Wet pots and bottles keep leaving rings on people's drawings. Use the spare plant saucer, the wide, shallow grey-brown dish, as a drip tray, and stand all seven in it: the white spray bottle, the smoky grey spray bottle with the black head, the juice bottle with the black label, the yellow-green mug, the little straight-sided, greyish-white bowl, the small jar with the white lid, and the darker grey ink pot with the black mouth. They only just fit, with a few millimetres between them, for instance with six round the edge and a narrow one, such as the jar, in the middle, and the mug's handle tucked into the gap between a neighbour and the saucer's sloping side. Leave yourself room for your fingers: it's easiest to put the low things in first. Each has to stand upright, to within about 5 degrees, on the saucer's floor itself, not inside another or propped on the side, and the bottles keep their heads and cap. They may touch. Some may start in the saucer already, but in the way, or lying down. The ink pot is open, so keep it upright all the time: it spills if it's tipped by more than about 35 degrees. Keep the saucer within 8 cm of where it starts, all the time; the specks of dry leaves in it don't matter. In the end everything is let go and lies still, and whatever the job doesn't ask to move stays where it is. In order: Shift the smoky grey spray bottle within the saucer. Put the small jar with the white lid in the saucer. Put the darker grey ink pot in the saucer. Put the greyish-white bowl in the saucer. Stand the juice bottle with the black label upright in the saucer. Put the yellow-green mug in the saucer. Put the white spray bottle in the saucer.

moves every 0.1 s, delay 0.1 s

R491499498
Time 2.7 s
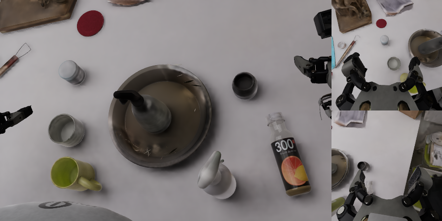C567 R535665332482559579598502520121e551641204 L364660319528558577594499467120e363647196

R482497496
R471497494499496500500
R466497494499493500500
R466496494500491499460
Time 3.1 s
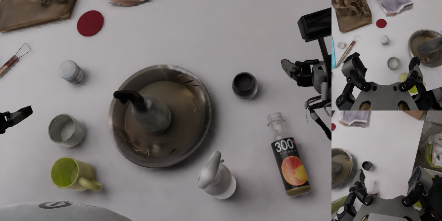C567 R527664331480560578597502523121e550641204 L364660319528558577594499467120e363647196

R466495493500489498460
R467495493499488498460
R467495494499488499472
R467495494499489499484
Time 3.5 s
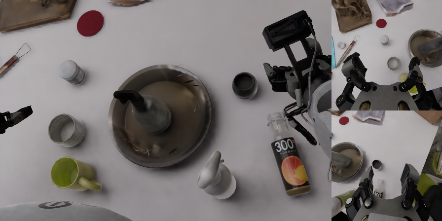C567 R513662328469561573592501538073e551641207 L364660319528558577594499467120e363647196

R467495494499489498494
R466494494499488498500
R466495494499488499500
R467495494500488499500
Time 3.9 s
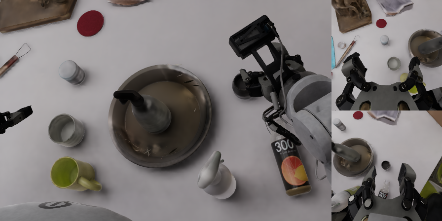C567 R499660325459563566585500553063e552640212 L364660319528558577594499467120e363647196

R467495494500488499500
R466494493499488499500
R466494494499488499500
R466494494500488499500
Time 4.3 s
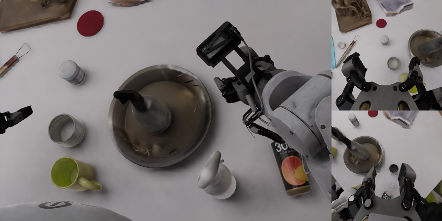C567 R485659323450565557575499567063e551641219 L364660319528558577594499467120e363647196

R466494494500489499500
R466494494499488499500
R466494494499488499500
R468494495499489499500
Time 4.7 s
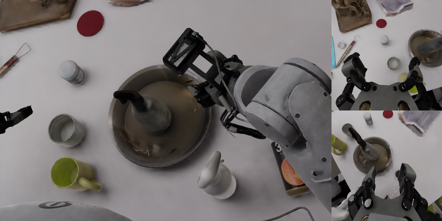C567 R472657320442566547562498578063e548643228 L364660319528558577594499467120e363647196

R467495494499488499500
R470495495500488499500
R472495495500488499500e497493526
R476496496499489499500e500489526
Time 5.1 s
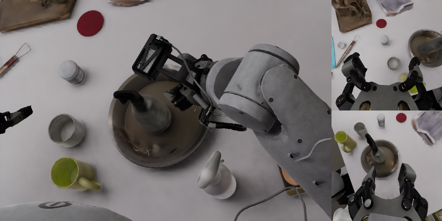C567 R459655317436568536548498588063e544644237 L364660319528558577594499467120e363647196

R481497497499489498500
R489499499500493498500
R490498499500493499500
R489499497499491499500e503488517
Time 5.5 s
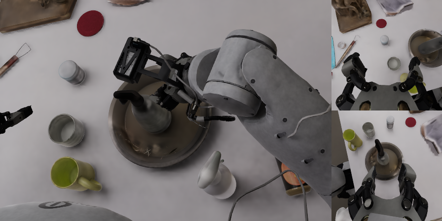C567 R452654316433569527535498594063e543641245 L364660319528558577594499467120e363647196

R491498499499494500500e507486515
R496500501500493498500
R495501499500490498500
R496500500499494499500
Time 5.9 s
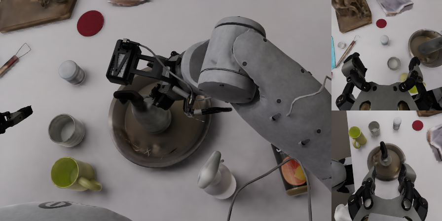C567 R449653315431570518524499597063e544637251 L364660319528558577594499467120e363647196

R496499500499495499500e504488511
R494499498499493499500e505485514
R498500500500495499500
R497500501
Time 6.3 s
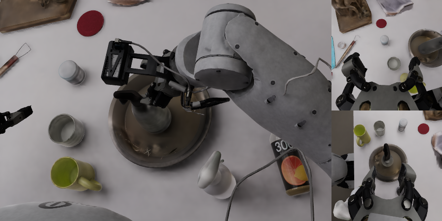C567 R446653314430571510515500599063e544634255 L364660319528558577594499467120e363647196

R495501500500499499500
R495500499e503492506
R498500499e505492504
R502501500
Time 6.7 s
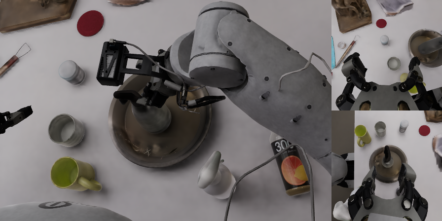C567 R445653314431571509513499599063e544632257 L364660319528558577594499467120e363647196

hold
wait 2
R496506500 L502506506
R491512501500499501500 L503512513
R486518500 L506517518497502501500
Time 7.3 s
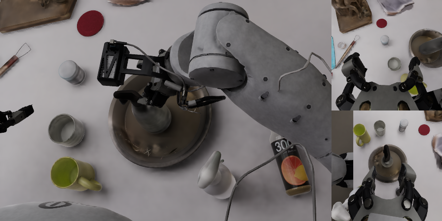C567 R444654314431572510513499599063e544632257 L364662320527558577594499467120e362647198

R484522500499499500500 L507520521495503503500
R482523499 L506520523492505506468
R482523500 L507521523490507507468
R484520500 L506519525490508508480
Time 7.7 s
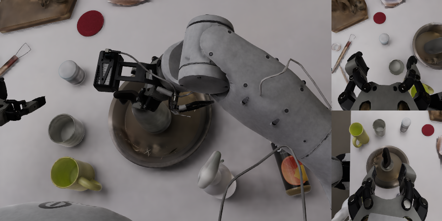C567 R438662315431571509512499599063e539635258 L366671328527567569592502462101e358650209

R486517499 L507520524489508508500
R489512499 L506519525489507508500
R492509499 L506519524489507508500e478490545
R496506500500499500460 L506519523489507508500e478486545
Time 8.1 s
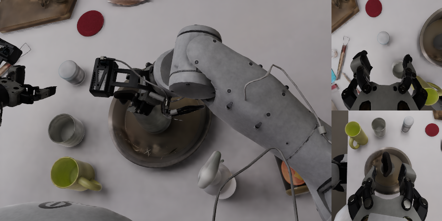C567 R433668316431571509512499599063e535638258 L369680337526580554587505452089e352649227

R497504499500499500460 L504519521488508509500
R498502499500500500460 L505516520489508508500
R499501499499500500479 L505514519489507508500
R499500500499500500484 L504513516489507508500e491480542
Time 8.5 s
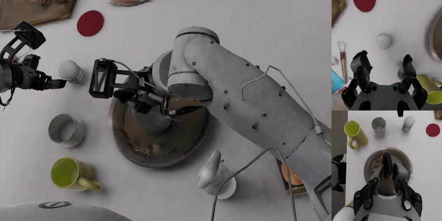C567 R432669315431571508511499599026e534638258 L370688344520591537581506442089e347645244

R499500500500500500484 L504511515489507507500e491476541
R494495501500500500484 L498509512489507509500
R489489502 L501507510489507509500
R485482504 L503505508489507508500e501475535
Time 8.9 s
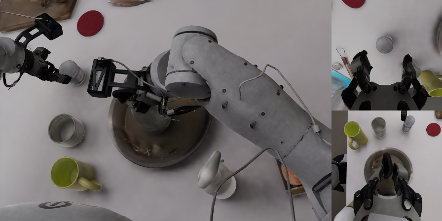C567 R431669316431572508512500599026e533638259 L371693349512597519574504433089e346637260

R485480505501498501490 L503503506490506506500e495470532
R488484504 L495501505494504507500
R490488503 L497501505495504506500
R491489503500499501490 L500503504494504505500e504481521
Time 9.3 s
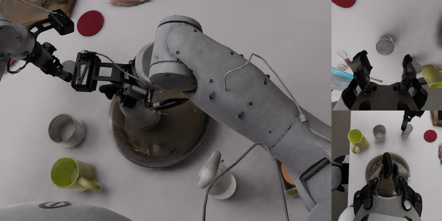C567 R427663317431572507510500599026e529637264 L372694351504600506568502427089e347629271

R493490502 L500502504495503504500
R494491502500498500490 L498501505497502503500
R495492502 L501502504
R494492502 L501502503e498488508
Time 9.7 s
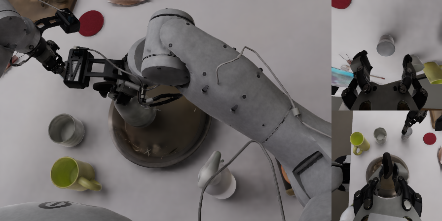C567 R424661318431572506508500600026e527636266 L372695352500600500565500424089e349624277

R495494501 L500502502e494486507
R495493501e501493506 L495500501
R495493501e501492507 L498499500
R498495502
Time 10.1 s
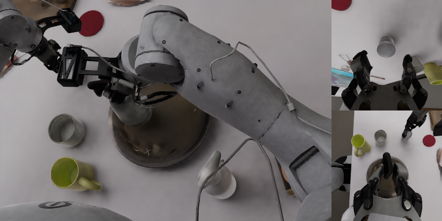C567 R422659318431572505508500600026e526634268 L372696353500600500565500424089e348620279

R499497502 Le496491504
R499497501 Le496491504
R499497501 L496500501
R499497500
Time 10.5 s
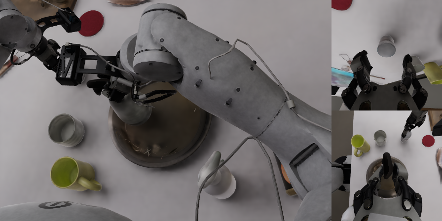C567 R422658318431572506508500600026e527633268 L372696353500600500565500424089e347619279

R499497500 L502501499
R499497500
R499498501
hold
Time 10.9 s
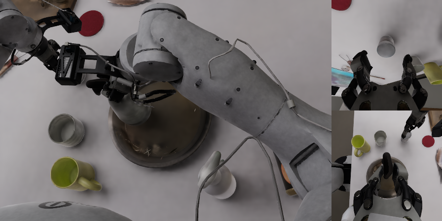C567 R422658318431572505508500600026e527633268 L372696353500600500565500424089e347619279

hold
hold
hold
R498508500 L500508500
R495516501 L500515499
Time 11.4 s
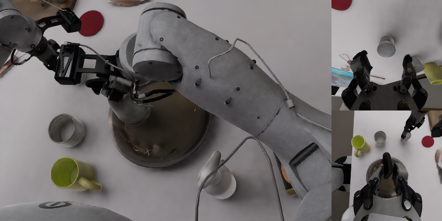C567 R422658319430571506508500600026e526634268 L372696353500600500565500424089e347619279

R494523499 L500521497
R493523498 L500523497e507500504
R495518498 L500518498e506497505
R496514498 L498511499
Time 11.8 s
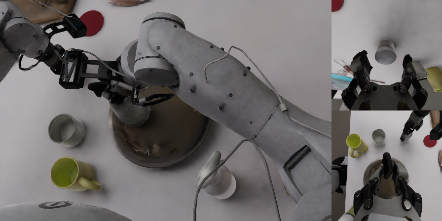C567 R419665319430571506508499600026e524636267 L372704353501600500565500424089e349619280

R497510499 L500506500499500501460
R498508499 L500504500499500501460
R499506499500499500522 L500501500500501500469
R499505498500499500522 L500500499500501500484
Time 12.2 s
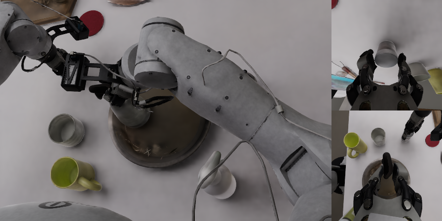C567 R418668319430571506508499600030e523636267 L372706353500600500565500424062e350619281

R500504498500499499517 L500501499500500500484
R501505498 L500501499500500501484e499496502
R501504499 Le499496502
R501504499
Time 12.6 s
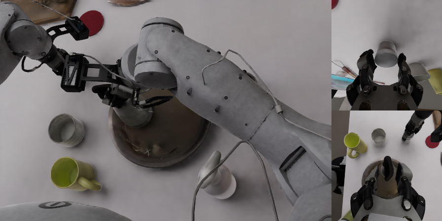C567 R418668319430571506507499600047e523636267 L372706353499600500565500424062e350619281

R509499498
R516492498499501499500
R526493502499504499537
R532497505499506498537
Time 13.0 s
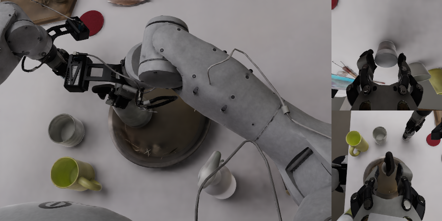C567 R422667318430572505508500600053e526636266 L372706353499600500565501424062e350618281

R534506505498508497524
R532511505498509496506
R532515504497510496500 L500491500e495490503
R532515505498511496500e515505484 L501482500e491486503
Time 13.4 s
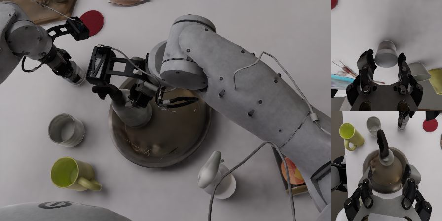C567 R435669321434575511519502598083e534635262 L372706352499600499565500424062e350618281

R531515504498510496500 L506471505501502500490
R529513503497509497500 L514467506500503500490
R521509503498507497500 L513475506
R522510503498507497500 L519482508501504499490
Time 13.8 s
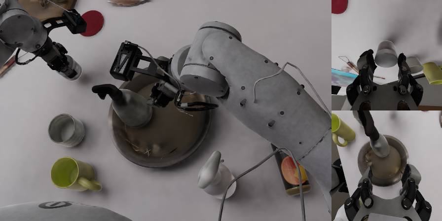C567 R446674322440578517533504594083e540636256 L375696353499600499564500423062e348613283

R527513503498509496500 L525484507501506499490
R533515505497511496500 L533486509501507499490e514487513
R532514504497510496500 L533489508501507500490e518486515
R533515505497510496500 L531491509501507501490
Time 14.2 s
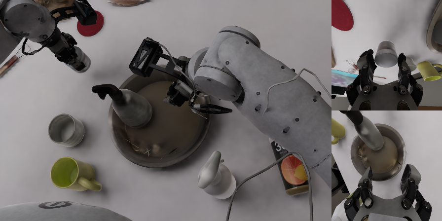C567 R457679324446581522545505589083e544636252 L386691355500600499557499418062e352610286

R532515504497511496500 L532492509500506500490
R533515504497511495500 L532493509500506500490
R532514504497510495500 L532492509500507500490
R532514504498510496500 L532492508500507500490e526489511
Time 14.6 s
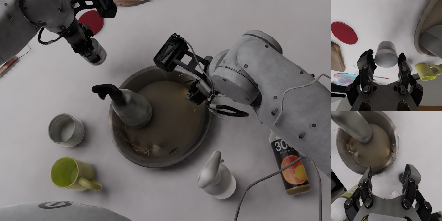C567 R471685326456586527560506580083e548635248 L400688358499600499548499412062e363607291

R532515504498511496500 L532492507501506500490e527487510
R529514504497511496500 L530491505501506501490
R526512503497510496500 L532492502500507500490
R524510503497511496500 L533491497500507500490
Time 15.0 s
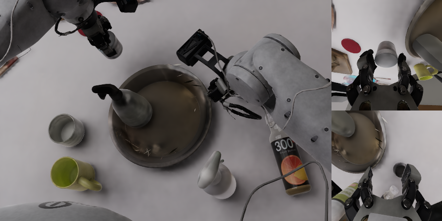C567 R481689328464588530570505571083e550634246 L411685360499600499541500409062e371604294

R522510502497511496500 L531491494501506500490
R518508502497510496500 L530491488501507500490
R517507501497510495500 L528491484500507500490e503489503
R512505502497510496500 L526491479500507500490e498487503
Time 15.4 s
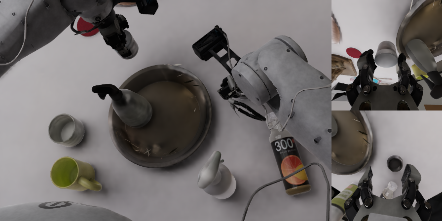C567 R489693329474591531581503559083e551634245 L424682355500600499533499405062e376603295

R507504501497510496500 L520491479501507501490
R506504501498509496500 L517492474501507500490
R506503500498507497500 L515492472501507500490
R507503500498505498500e503494504 L513492471500508500490e491485502
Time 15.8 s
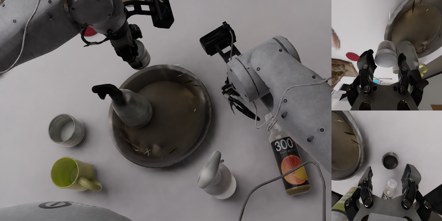C567 R493694330483594531588500547083e550635246 L432679345499600500524500403062e374600296

R506504501e506492503 L513492471500507500490e493481503
R506503501 L510492474501507501490
R504501500 L512493472501507500490
R502501499 L512495470500507500490
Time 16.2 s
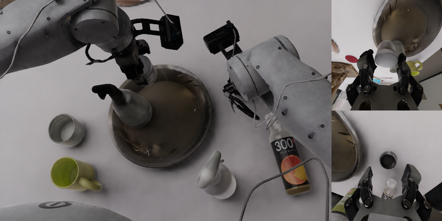C567 R494695330485594530590500544083e550633247 L437677333499600500514500401062e371595296

R502501499 L512496470500507500490e501483502
R502501499 L512502472500507500490e504482503
Re505493502 L510506476502508501490
Re505492503 L509513478501507500490
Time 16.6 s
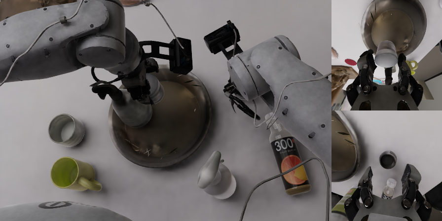C567 R494695330485594530590500544083e551633247 L442677321499600500505500400062e371591297

L508516482500507500490
L505519487499507500490e509500501
L505518491499507500490e509498501
L501510498501504501490
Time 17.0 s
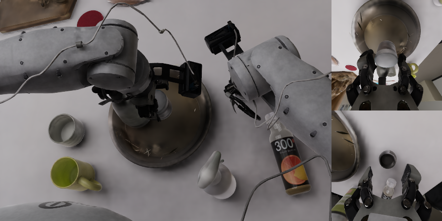C567 R495695330486594530590500544083e551632248 L445684314500600499495499400062e373592297

L501508499501504500490
L501510498500505500490
Re504494503 L501508498500504500490
Re504493503 L502506500500504500490
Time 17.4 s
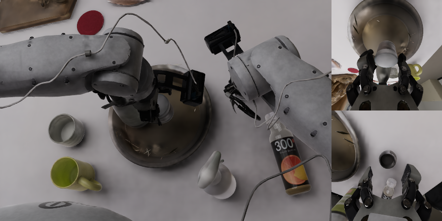C567 R494695330485594530590500544083e552631248 L445688314499600500489500401062e374593297

L502506500500506500490
L501505499500504500490
L501504499500502500490
L501505500500503500490e504497501
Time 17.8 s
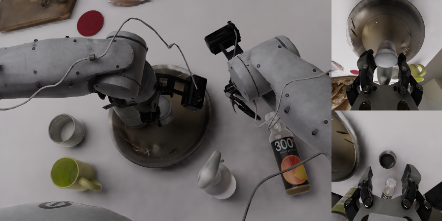C567 R495695330486594530590500544083e552630249 L445690314499600500483500401062e375594297

L501504500500503500490e504497501
L500503502
L501504502500502500490
L501504500
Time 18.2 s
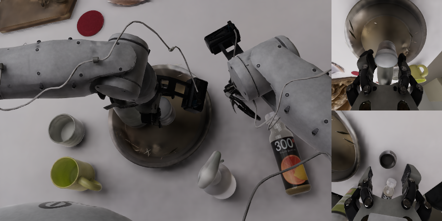C567 R495695330485594530590500544083e553630249 L445692314499600500480500402062e376593297

L502502500
Re502496502
Re502496502
hold
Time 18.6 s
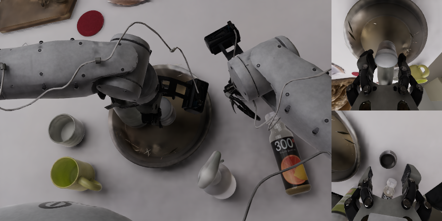C567 R494695330485594530590500544083e553629249 L445693314499600500479499402062e377594297

hold
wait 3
R498507503 L498508500
R497514505 L495516501
R496519505 L492521500
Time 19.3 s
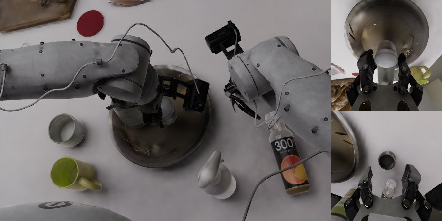C567 R495697331486594530590500544083e552629250 L445695314499600500479500402062e377595297

R496520505 L492521500
R496516504 L493517499
R496511503 L494513499
R498507501500500500460 L496509500
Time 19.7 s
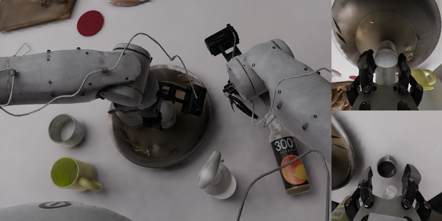C567 R493703333486594530590500544083e549631251 L442702314499600500479500402062e377599296

R498504500500500500460 L497507500
R498502499500500500470 L498504500500500500514e497506498
R499501500500500500486 L498503500500500500512e497505499
R499502499500500500486 L499501500500499500509
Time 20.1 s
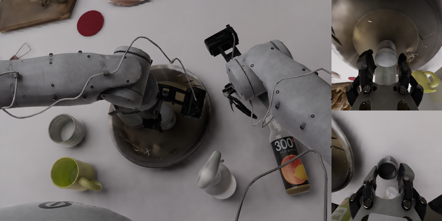C567 R493705333486594530590500544055e549632251 L442704314499600500479500402068e376600296

R499501499500500500486
L499491500
L499482500
L500471502501497499540
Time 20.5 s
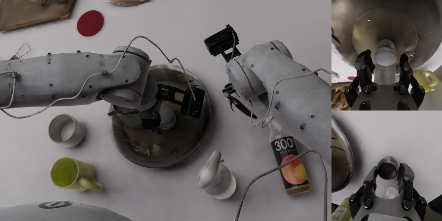C567 R493705333486594531590499544055e549632251 L441702314499600500479499402073e375600296

L500465502501494499540
L501470502500495500530
L501470502500495500511
L500466501501493500500
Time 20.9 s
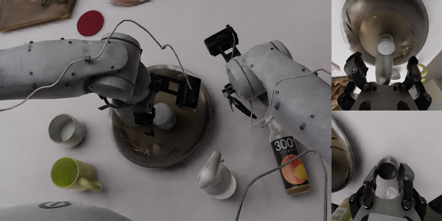C567 R493704333486594531590499544055e549632251 L441689314499600499487499401115e372593297

L501462502501492500500
L501475501501495500500
R499495499 L500475502501495499500
R499489499 L498468500500492500500
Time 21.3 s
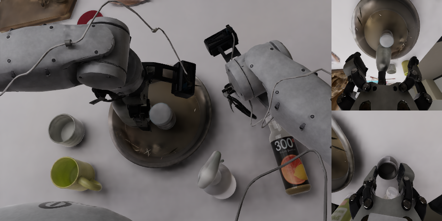C567 R493704333486594530590499544055e549632251 L441678314499600500496500400115e370587297

R500484502 L500462503501491500500
R503485506 L501475502501495499500e499475499
R498472504502496501490 L492471501501493499500e491470496
R493459500501492501490 L479460500501489501500
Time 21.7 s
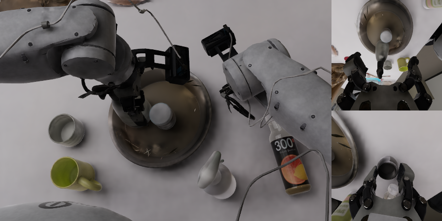C567 R492701331485595528589500546055e550631252 L441666313500600499507499400115e367580296

R485458499503488500490 L474468501501487501500
R480466495503486500490 L472482500501487500500
R486479497502491500490 L481493498500493500500e486482492
R485486496501490500490 L480500498500492500500e486483492
